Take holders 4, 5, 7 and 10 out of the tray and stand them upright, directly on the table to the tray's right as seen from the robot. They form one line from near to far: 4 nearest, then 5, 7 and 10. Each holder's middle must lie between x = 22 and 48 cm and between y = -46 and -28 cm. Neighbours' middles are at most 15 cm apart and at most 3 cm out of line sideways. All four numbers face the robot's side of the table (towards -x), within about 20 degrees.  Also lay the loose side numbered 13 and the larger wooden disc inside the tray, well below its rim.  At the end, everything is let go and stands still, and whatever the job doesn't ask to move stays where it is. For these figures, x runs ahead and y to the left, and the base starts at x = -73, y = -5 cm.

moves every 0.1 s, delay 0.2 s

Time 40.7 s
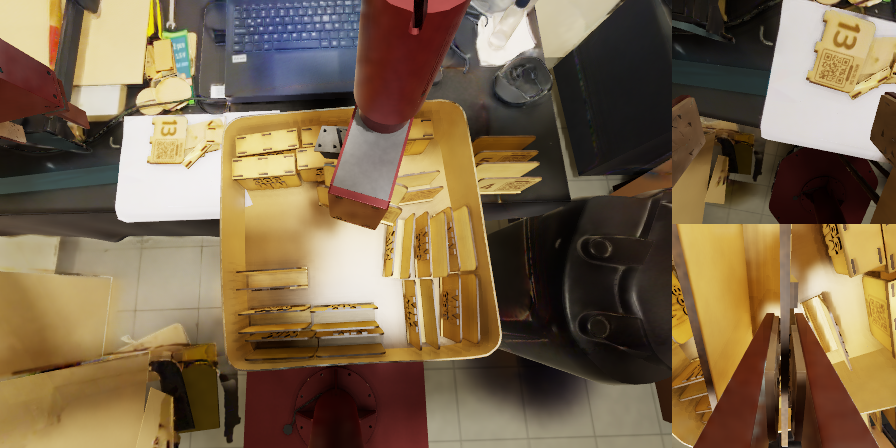C578 R512587285500600500526500596003e583521285 L406594305495598520597500526074e354558265 E500578

R550499534500493500499
R551499535500494500499
R551499535500494500499
R551499535500494500499
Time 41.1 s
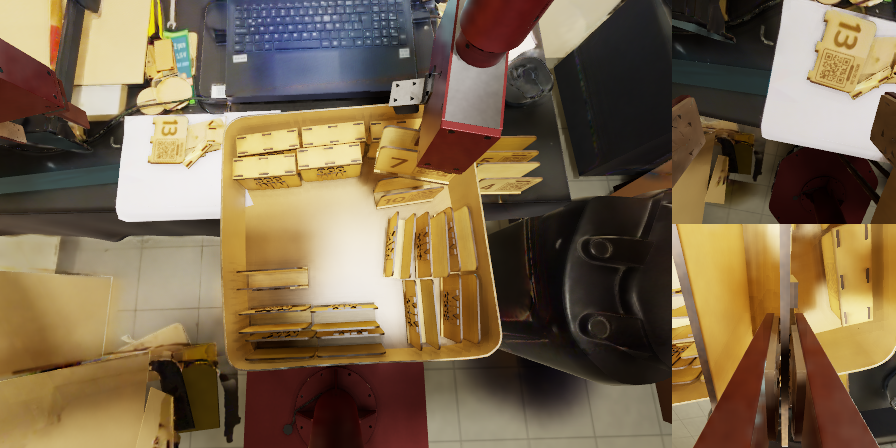C578 R532586300500600500516500599003e601521285 L407594305495598520597500526074e354558265 E500578

R551499535500494500499
R551499535500494500499
R552500535500494500499
R543512529500495500499
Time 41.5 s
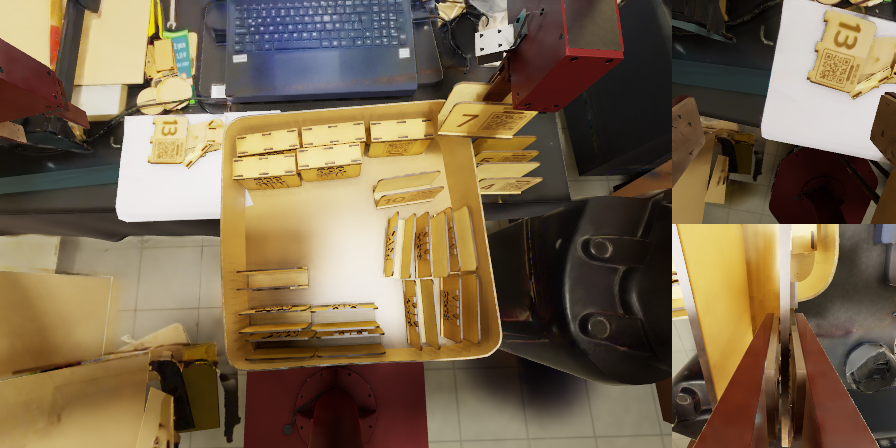C578 R554586315500600500504500600003e616522283 L407594305495598520597500526074e354558265 E500578

R534523523500496500499
R519534513
R507542504
R501545500
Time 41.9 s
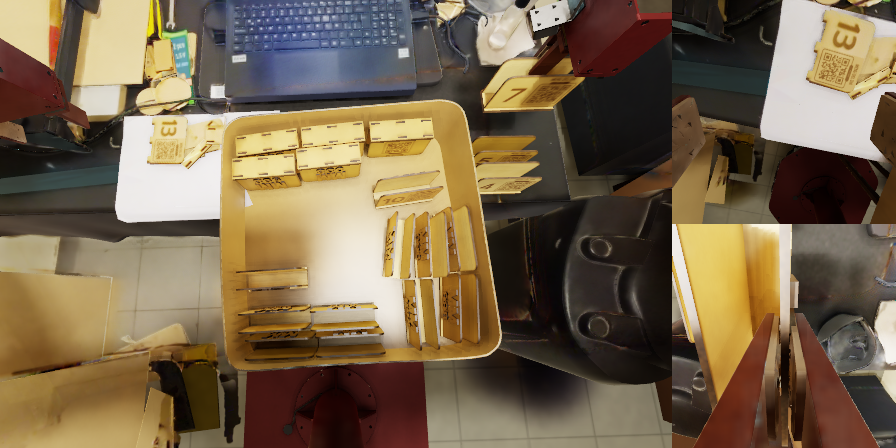C578 R570595325500600500499500600003e624526281 L407594305495598520597500526074e354558265 E500578

R500545500
R500539499
R500534499e499513500
R500524500
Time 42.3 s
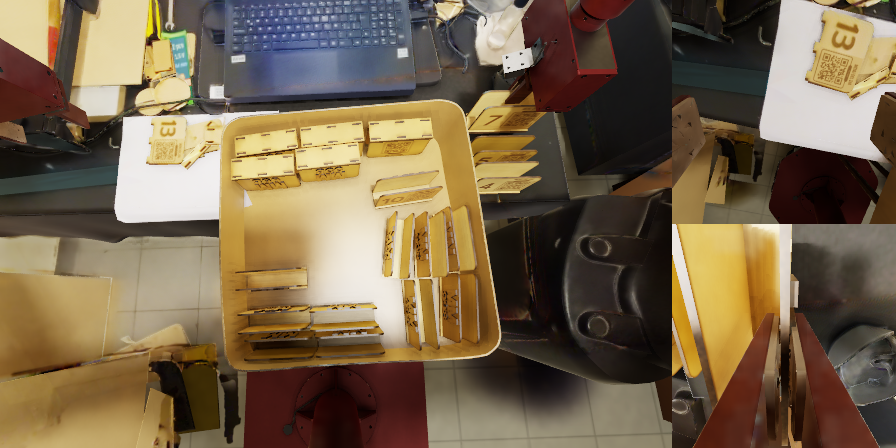C578 R570613325500600500498500600003e625535282 L407594305495598520597500526074e354558265 E500578

R500514500
R500510500
R500509500
R500505500500500500514
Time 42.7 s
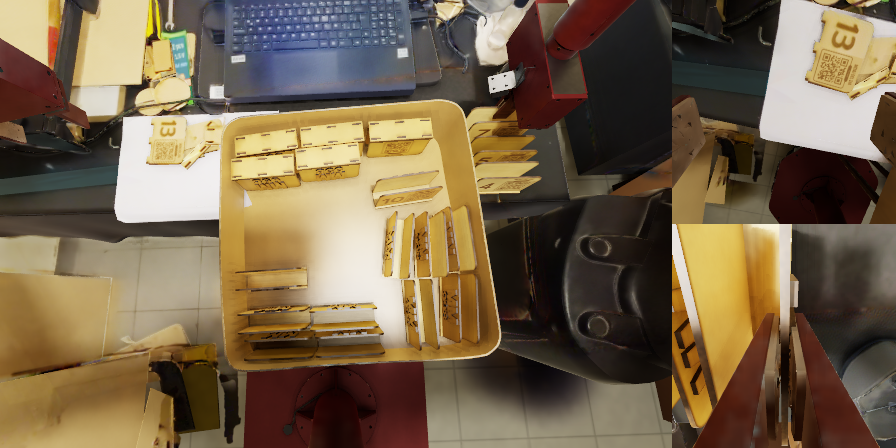C578 R570621325500600500499500600003e625538282 L407594305495598520597500526074e354558265 E500578

R500501500500500500512
hold
hold
hold
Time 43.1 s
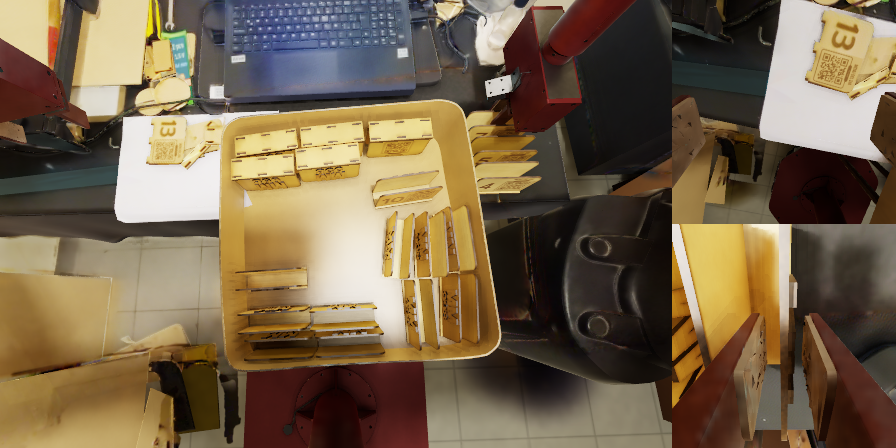C578 R570622325500600500499500600015e625539282 L407594305495598520597500526074e354558265 E500578

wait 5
R499492499
R499484500
R500469500
R500457500
R484456489500498500500
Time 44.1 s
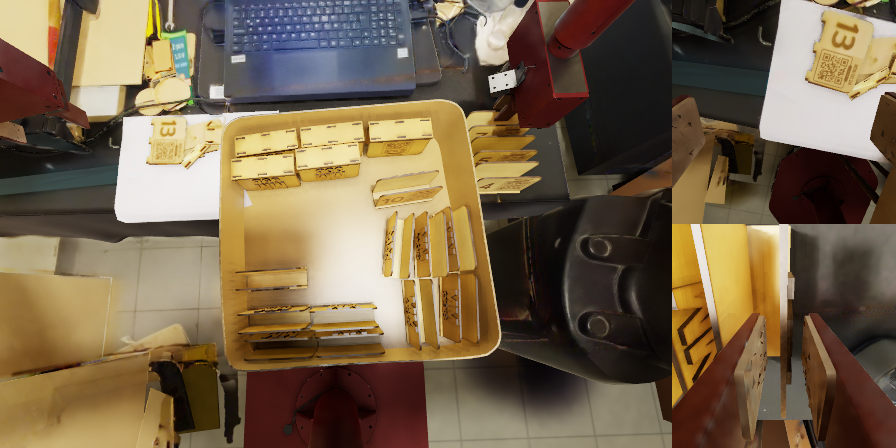C578 R569615325501600500498500600015e624535282 L407594305495598520597500526074e354558265 E500578

R469459477500497500500
R457478469500495500506
R449495463500494500506
R447502461500494500505
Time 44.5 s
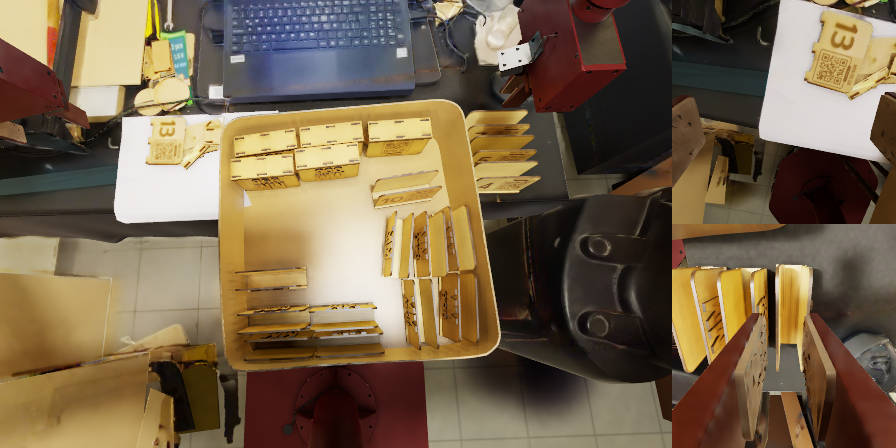C578 R559602317500600500496500600019e621530282 L408597306495598520597500525074e355560267 E500578

R447504461500494500500
R452507464500495500500
R458510468500496500500
R471509478500497500500
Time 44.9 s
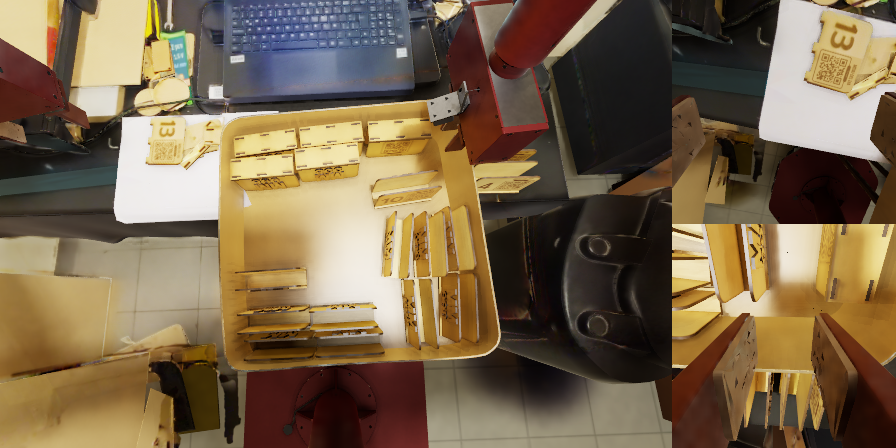C578 R537603300500600500488500599024e607531285 L408597306495598520597500525074e355560267 E500578

R482506486
R492503494
R498501499
hold
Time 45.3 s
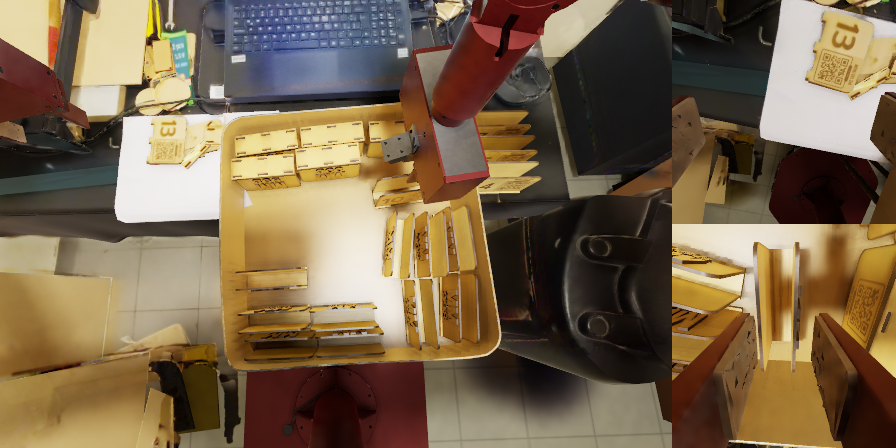C578 R526604293500600500484500599024e598530287 L407594305495598520597500526074e354558265 E500578

hold
R503508503
R506515506
R506520506499500500492
R506522506499501500492
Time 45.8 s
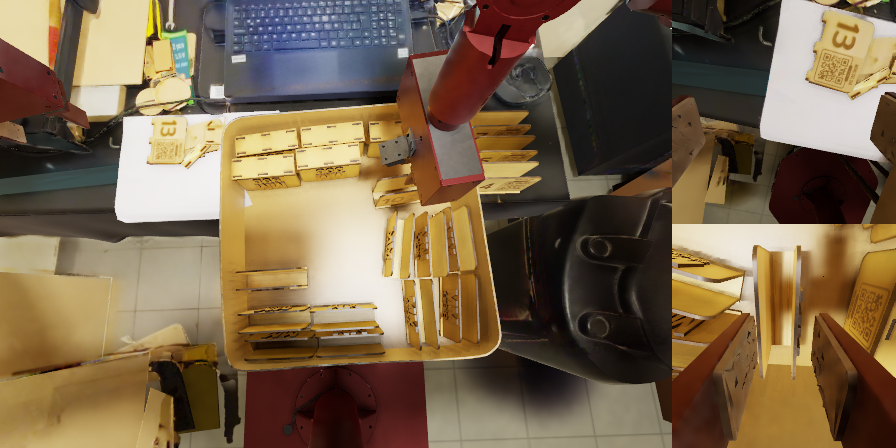C578 R527607294500600500484500599024e598532287 L407594305495598520597500526074e354558265 E500578

R504521504
R501518501
R500515500
R500514500
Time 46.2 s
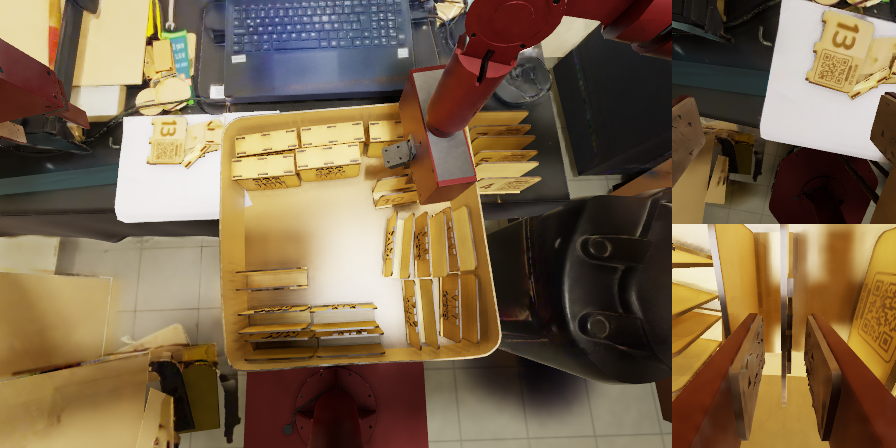C578 R529616296500600499485501599017e599537287 L407594305495598520597500526074e354558265 E500578

R500508500500500500484
R500502499500500500484
hold
hold
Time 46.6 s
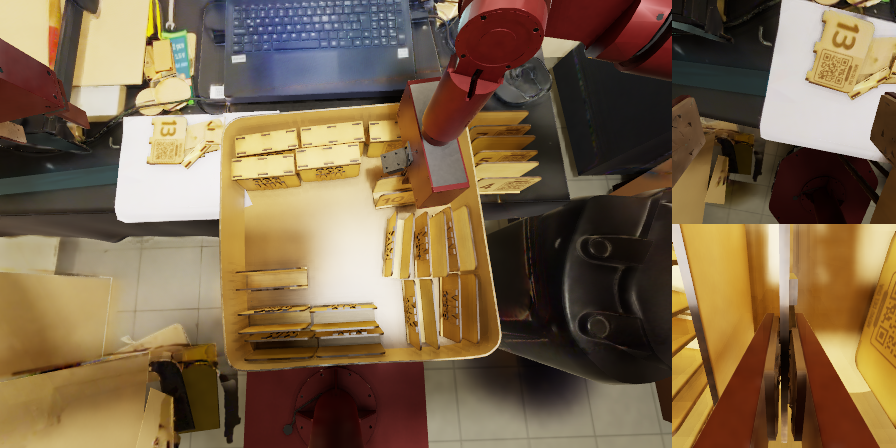C578 R529619296500600499485501599003e599539287 L407594305495598520597500526074e354558265 E500578

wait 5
R500494500
R500488500
R500479501
R500471501
R500460500
